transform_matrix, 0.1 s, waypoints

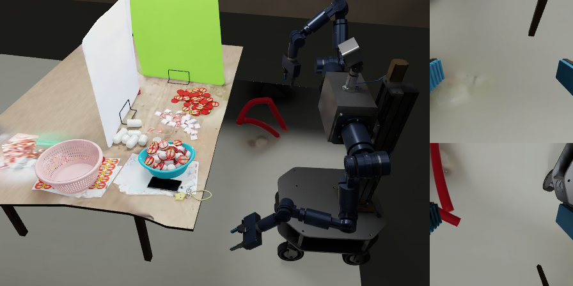R 258 -551 118, -1 1 -100, -34 94 1, 91. L 567 424 -198, 73 2 -69, 2 -100 -1, 92. Base. Head 0 34. Camera 585 1394 1266, 5 -75 -66, -100 -7 0
right matrix: -0.940 -0.341 -0.005 0.258 -0.342 0.940 0.008 -0.551 0.002 0.010 -1.000 0.118; gripper: 0.091
left matrix: 0.687 0.016 0.726 0.567 0.005 -1.000 0.016 0.424 0.726 -0.007 -0.687 -0.198; gripper: 0.092
base: 0.000 0.000 0.000
head: 0.000 0.589

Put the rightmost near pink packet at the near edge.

right matrix: -0.940 -0.341 -0.006 0.258 -0.341 0.940 0.009 -0.551 0.002 0.010 -1.000 0.118
left matrix: 0.687 0.013 0.727 0.567 0.003 -1.000 0.015 0.424 0.727 -0.008 -0.687 -0.198
base: 0.009 -0.003 0.016
